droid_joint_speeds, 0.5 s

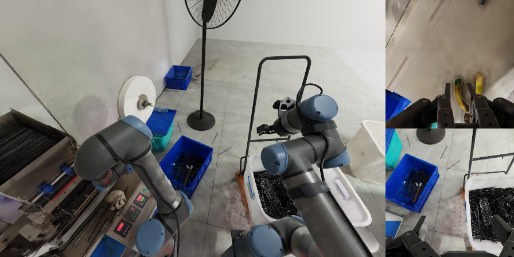R joints -72 -54 -112 -76 82 16, 376 -281 1113, 48 0 -88, -1 -100 -1, 88. L joints -39 -118 -126 -20 86 213, 434 515 637, 13 4 -99, -29 96 0, 23. Camera -118 43 1648, 69 4 -72, 5 -100 -1

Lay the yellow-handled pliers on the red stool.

[0.00, 0.00, 0.00, 0.00, 0.00, 0.00, 0.00, 0.00, -0.03, 0.00, 0.02, 0.00, 0.00, 0.74]
